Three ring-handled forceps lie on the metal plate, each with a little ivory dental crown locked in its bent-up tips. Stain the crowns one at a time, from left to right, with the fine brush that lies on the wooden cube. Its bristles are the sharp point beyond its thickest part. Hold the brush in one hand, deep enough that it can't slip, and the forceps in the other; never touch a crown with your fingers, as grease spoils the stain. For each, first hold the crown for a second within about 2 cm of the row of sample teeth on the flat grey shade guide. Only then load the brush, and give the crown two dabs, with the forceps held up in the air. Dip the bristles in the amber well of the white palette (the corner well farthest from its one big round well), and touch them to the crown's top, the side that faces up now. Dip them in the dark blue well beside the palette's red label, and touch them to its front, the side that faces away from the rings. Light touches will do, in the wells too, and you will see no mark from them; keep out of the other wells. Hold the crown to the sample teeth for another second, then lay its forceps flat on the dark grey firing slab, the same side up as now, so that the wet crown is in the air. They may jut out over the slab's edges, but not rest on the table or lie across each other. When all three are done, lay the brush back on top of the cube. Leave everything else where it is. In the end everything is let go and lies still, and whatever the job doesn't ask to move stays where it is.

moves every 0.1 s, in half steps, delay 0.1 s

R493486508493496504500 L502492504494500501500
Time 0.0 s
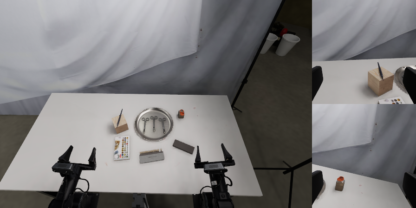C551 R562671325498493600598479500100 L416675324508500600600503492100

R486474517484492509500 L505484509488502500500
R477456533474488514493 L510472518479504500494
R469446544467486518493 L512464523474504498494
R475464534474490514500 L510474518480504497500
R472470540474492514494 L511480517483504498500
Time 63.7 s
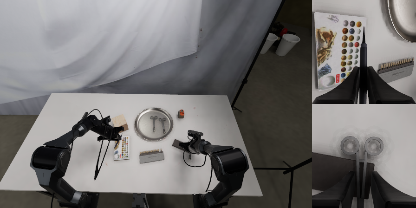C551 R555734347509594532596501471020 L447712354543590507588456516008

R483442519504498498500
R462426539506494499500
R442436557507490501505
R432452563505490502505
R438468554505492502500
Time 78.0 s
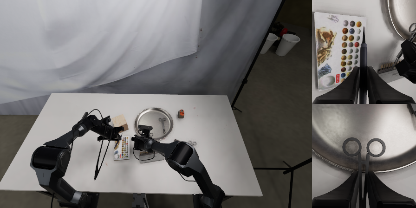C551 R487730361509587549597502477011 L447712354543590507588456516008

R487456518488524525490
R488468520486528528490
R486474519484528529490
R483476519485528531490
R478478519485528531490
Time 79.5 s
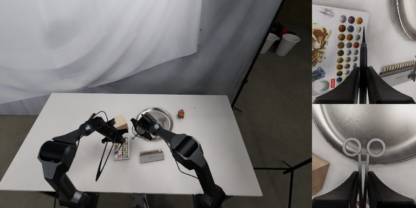C551 R477720369482594530568534435011 L452720353542591501589459520009

R499494507 L507516505
R500494504 L505518504
R500494504 L504520503
R500496504 L504516500
R500496504 L504510498
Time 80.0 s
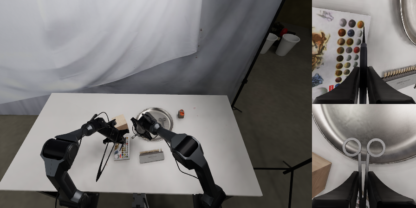C551 R476719370481593530567535434011 L453723354542591502589459521009

L504506498
L504504498
L504504498
L504504498
L504504498
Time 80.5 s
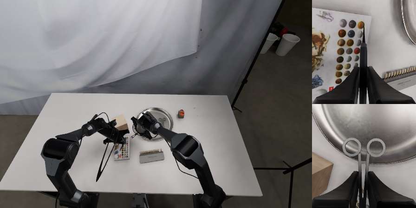C551 R476719370481594530566535433011 L453723354542591502589459521009

hold
hold
hold
hold
L496506497
L494510497
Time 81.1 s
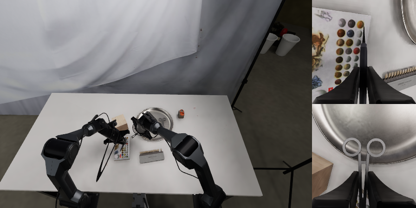C551 R476719370481594530566535433011 L453724354542591502589459520009

L494512497
L496514500
L496514502
L495510503
L495506503
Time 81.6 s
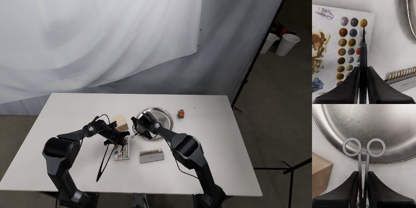C551 R476719370481594530566535433011 L453726354542591502589458519009

L496504500
L496504500
L496504500
L495504498
L495504498
L497504499
L497504499
L497504499
L497504499
L497502499
L497502499
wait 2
L501490497
L501476497
L509452488499508503492
L515426482503512505492
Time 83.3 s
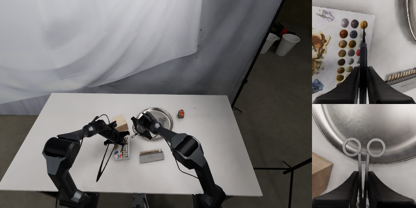C551 R476719370481594530566535433011 L452726353541591501589459521009

L524396478507520508492
L534376475511524508492
L538376470511528508492
L538382465512528509492
L535404465509526509492
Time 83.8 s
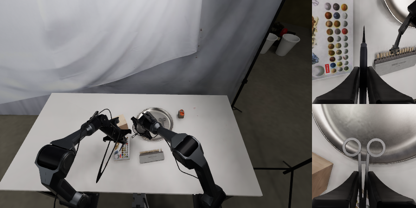C551 R476719370481594530566535433011 L457708348535594498594465506008

L532424467507524505492
L522454479504516500492
L515474490503508496492
L509484500503504494492
L510484501503504494492
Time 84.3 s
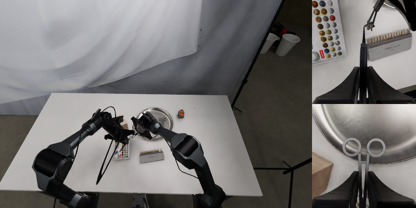C551 R476719370481594530566535433011 L460702344532595494595468499008

L509482500503504494492
L508484498504504495492
L508484498
L508484498
L509482500
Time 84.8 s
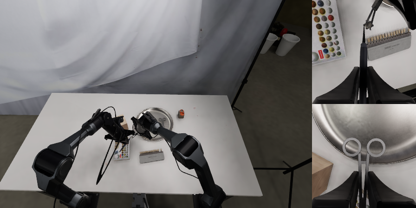C551 R476719370481594530566535433011 L460703344533594494594467498008

L507484501
L505484502
L505486502
L503490501
L503494501
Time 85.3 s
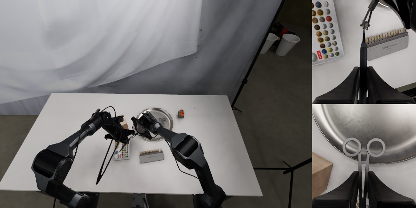C551 R476719370481594530566535433011 L461701344534594495594466497008

hold
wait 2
L504502498497500499492
L505504497
L506506499
L506508499496498497492
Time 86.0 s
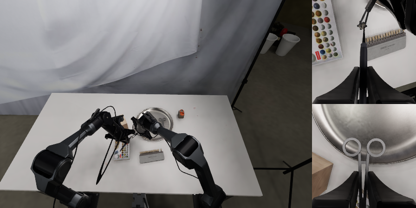C551 R476719370481594530566535433011 L462700344535594496594465497008

L504508498
L501510497
L499510498
L496510497
L496510497
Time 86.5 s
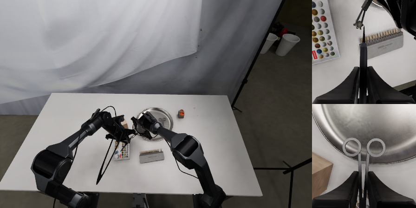C551 R476719370481594530566535433011 L463700344536593495593464497008

L496510497
L496510497
L497510499
L497508499
L497506499
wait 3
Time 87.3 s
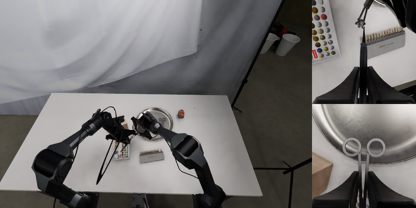C551 R476719370481594530566535433011 L462702344536593494593464498008

hold
hold
L499500503
hold
L499500503
hold
hold
hold
hold
L499500503
hold
L499502503
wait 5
L501502502
L501504502
L501504502
hold
hold
hold
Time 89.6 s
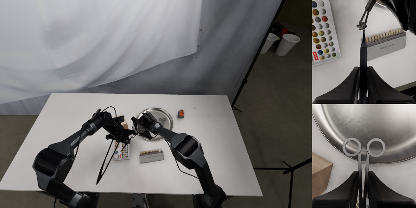C551 R476719370481594530566535433011 L462702344536593494593464498008

hold
hold
L499502498
L499504498
L499504498
L501502497
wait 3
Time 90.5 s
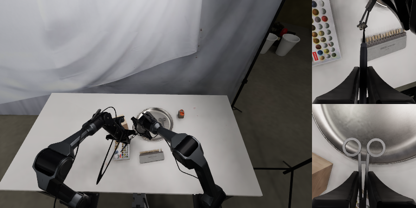C551 R476719370481594530566534433011 L462703344536593494593464498008

hold
L496490500
L494480501
L488464495
L482450492500496500492
L473478476501490497492
L464512463503484496492
L471522468503486496492
L474532469503484496492
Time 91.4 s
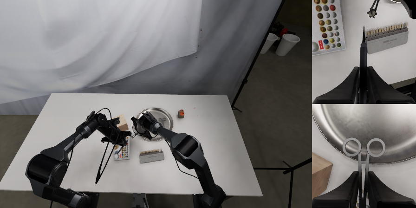C551 R476719370481594530566534433011 L457702338537593494593463505008

L474536469504484495492
L477532471504486495492
L476538468504486495492
L474538469506484494492
L474538469506484494492
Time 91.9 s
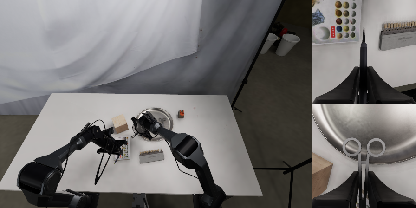C551 R476719370481594530566534433011 L451712330539592497591461516008

L483536482504490495492
L492532493505494497492
L496528500505496497492
L496526502
L497522499
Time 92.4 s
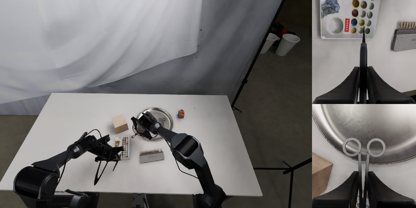C551 R476719370481594530566534433011 L449719327542591501589459520008

L498514501
L500512500
L501514502
L501518502
L501518502
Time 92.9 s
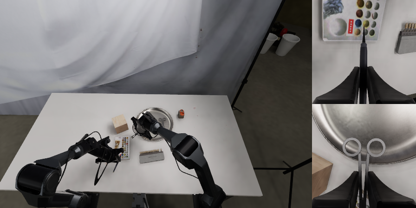C551 R476719370481594530566534433011 L448722326542591502589459520008

L501514502
L501508502
L500504500
hold
hold
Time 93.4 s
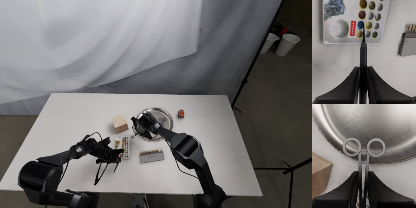C551 R476719370481594530566534433011 L448724326542591502589459520009

hold
hold
L501506497
L501512497
L500514496
L501514497
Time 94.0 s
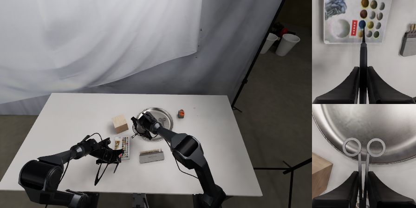C551 R476719370481594530566534433011 L448725326542591502589459520009

L501516497
L502510499
L502506499
L500504496
L500504496
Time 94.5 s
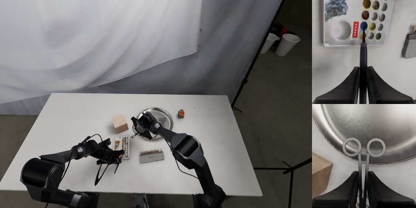C551 R476719370481594530566534433011 L449726326542591503588458520009

L500504496
L500504496
L500504496
L500504496
L498504496
L498504496
L500502496
L498502496
L498502496
hold
L501490497
L502478499
L515456515510494492492
L530434529519488485492
L545414544530484479492
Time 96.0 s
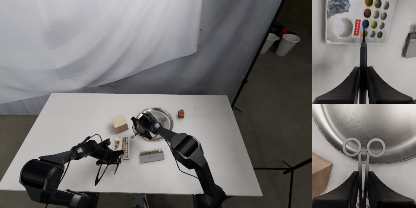C551 R476719370481594530566534433011 L449724326543590505588457522009

L554404553534480475492
L557400558536476474492
L554396562537476473492
L546414555531480478492
L536434544523488483492
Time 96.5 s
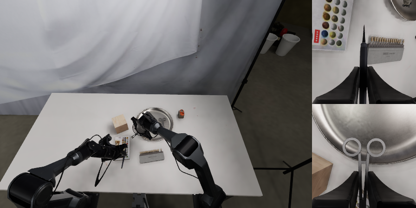C551 R476719370481594530566534433011 L459711333552581526577442525009

L526450536518492488492
L524456530515496490492
L519462526514498492492
L519468526513500495492
L519474526511500496492
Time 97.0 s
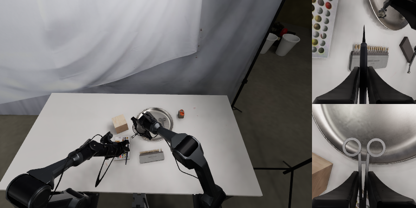C551 R476719370481594530566534433011 L462709336554578531574438525008

L519476526510500497492
L515474524509500495492
L512472521509500495492
L510472518509500495492
L510472518509500495492
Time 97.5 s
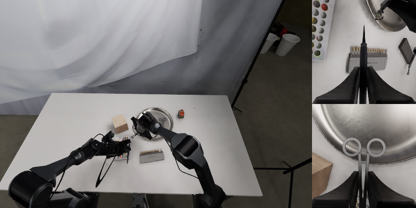C551 R476719370481594530566534433011 L463709337554578531574438526008

L510472518510500497492
L510472518510500497492
L506476515507500496492
L502484508505500497492
L502490504
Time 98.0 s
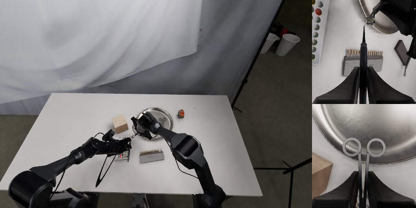C551 R476719370481594530566534433011 L464707339555577533574437524008

L501492502
L498494501
hold
hold
hold
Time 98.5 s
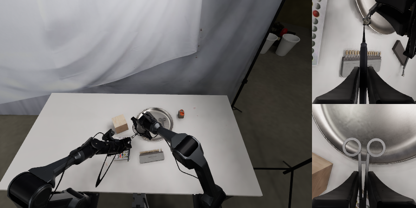C551 R476719370481594530566534433011 L464706339555576534574436523008

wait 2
L503502501
L505504504
L506506506
L506508506
L503510505
L502510504
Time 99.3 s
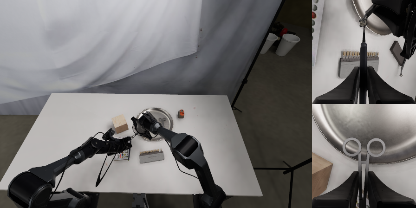C551 R476719370481594530566534433011 L465706340556575535573435522008

L500510504
L499510503
L499510503
L499508503
L501504502
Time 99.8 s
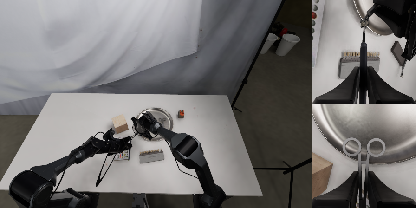C551 R476719370481594530566534433011 L465707340556576534573436523008

hold
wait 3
L502502499
hold
L503502501
hold
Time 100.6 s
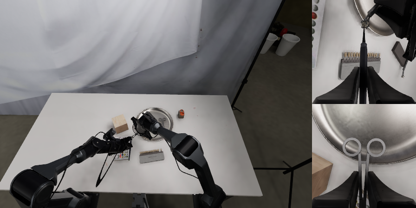C551 R476719370481594530566534433011 L465707340555576534573436523008

L503502501
L504502503
hold
hold
hold
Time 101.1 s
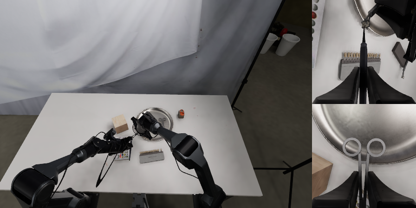C551 R476719370481594530566534433011 L466707341555576534573436524008

hold
hold
hold
hold
hold
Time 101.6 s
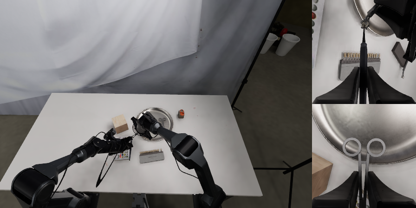C551 R476719370481594530566534433011 L466707341555576534573436523008

hold
hold
L503500501
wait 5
L494498494
L488494486
L471494489495504503492
L456494490492508507492
R505504493502492492490 L449506507486514512492
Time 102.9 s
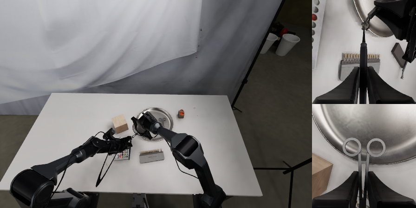C551 R476719370481594530566534433011 L463707341555577533574437524009

R510508485506486485490 L452510524485518515492
R520514482510478476490 L453518535483520519492
R525516479512474468490 L451524536481520520492
R526514481516470466490 L451526536480518518492
R525512484518470465490 L450526534480518518492
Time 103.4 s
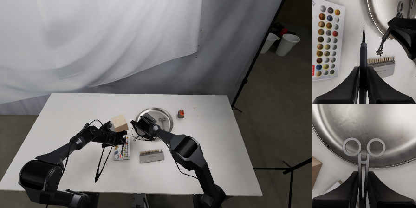C551 R479722368490594533578528444011 L454709350549585519583447519008

R527514483518470465490 L455524527482516517492
R530514484518470465490 L463520520483514514492
R530514484518470465490 L474512507487508509492
R528512485517470468490 L483508498491504505492
R525516487516474471490 L488504491
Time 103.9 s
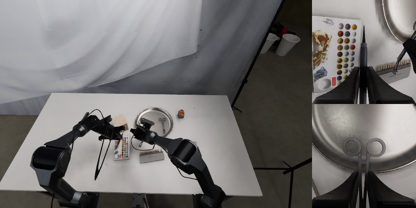C551 R485726364505591542593511465011 L449712355544589508588455516008

R519518489514478476490 L491504491
R514518492511482483490 L491504491
R507514496508488489490 L491504491
R504514498504492495490 L493502492
R502516499 L496502493
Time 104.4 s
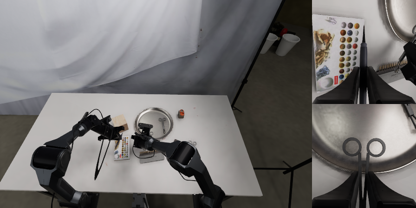C551 R488728362510587549597501477011 L448712355544590507588456516009

R502522499 L498502496
R502524499501498497490
R504528498
R504524498
R503518496
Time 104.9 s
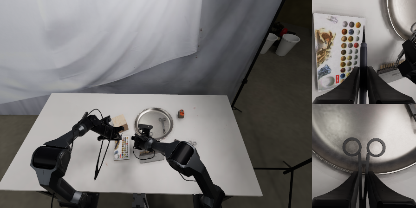C551 R488731362510586549598501478011 L448712354543590507588456516009

R503514496
R503512496
R503510496
R503510496
R504510498
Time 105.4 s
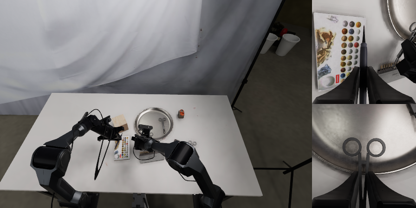C551 R488731362510586549598501478011 L448712354543590507588456516009

R502506499
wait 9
R500488500
R501476497
R521464497498498501490
R539452497496496502490
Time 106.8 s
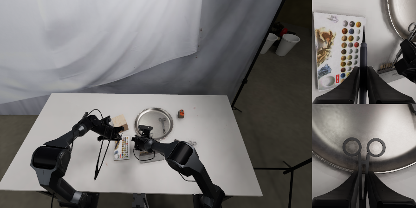C551 R489731362510586549598501479011 L448712354543590507588456516009

R564464492494494501490
R582482492492492502490
R584496491492490502490
R581498490492490502490
R579496491492488502490
